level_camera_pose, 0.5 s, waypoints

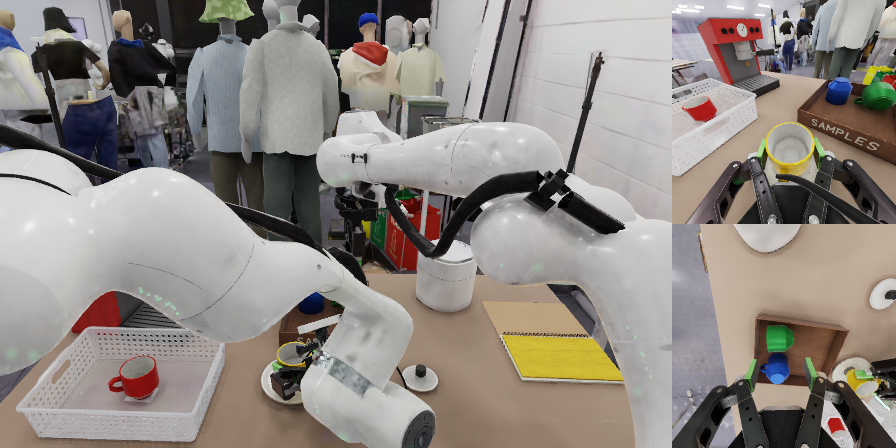R 48 484 897, 0 100 -1, 13 -1 -99, 71. L -73 571 642, -54 34 77, 82 1 57, 67. Camera 624, 1 40 92, 100 -1 0
R512621474500600499513499401071 L482643410446534577582501557067

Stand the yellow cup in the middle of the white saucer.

L482645411446534577582501557080
